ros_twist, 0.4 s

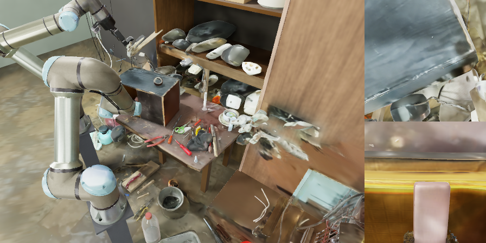R 357 305 52, 53 34 -78, -54 84 0, 25. L 377 370 437, 49 1 -87, -3 100 -1, 88. Camera 3 -892 947, 40 64 -65, 86 -52 1

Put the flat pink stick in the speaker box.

right_twist: {linear: {x: 0.015, y: 0.011, z: -0.020}, angular: {x: 0.00, y: 0.00, z: 0.00}}
right_gripper: {position: 0.036}
left_twist: {linear: {x: 0.000, y: 0.000, z: 0.000}, angular: {x: 0.00, y: 0.00, z: 0.00}}
left_gripper: {position: 0.088}
